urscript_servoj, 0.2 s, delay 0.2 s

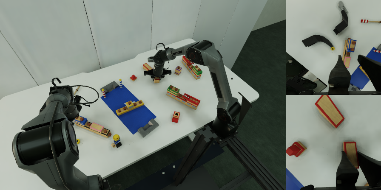R joints 14 129 -85 -18 39 51, 461 -242 18, 23 -11 -97, -43 -90 0, 31. L joints -9 88 -52 10 46 -64, 307 289 155, 22 9 -97, 74 -66 11, 50. Camera -179 207 804, 55 -30 -78, -48 -88 0
servoj([0.2375, 2.2532, -1.4841, -0.3112, 0.6720, 0.8938]) # right
rq_move(176) # right
servoj([-0.1549, 1.5290, -0.9104, 0.1829, 0.8079, -1.1257]) # left
rq_move(128) # left

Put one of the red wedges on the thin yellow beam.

servoj([0.3297, 2.1107, -1.4125, -0.2246, 0.6983, 0.5744]) # right
rq_move(255) # right
servoj([-0.1545, 1.5290, -0.9113, 0.1829, 0.8079, -1.1257]) # left
rq_move(127) # left
